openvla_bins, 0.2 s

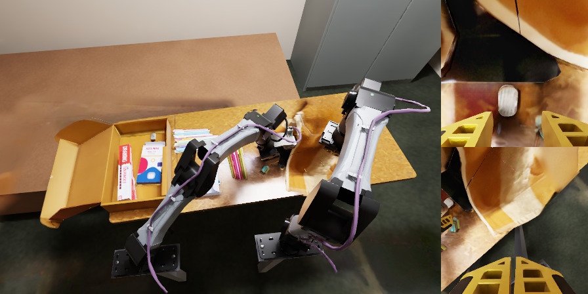R 333 10 712, 11 41 90, 83 46 -32, 0. L 199 28 927, 41 44 80, 14 84 -53, 35. Camera 854, -2 -53 -85

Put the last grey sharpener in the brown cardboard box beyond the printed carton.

128 128 128 128 128 128 0 128 127 130 128 127 126 99
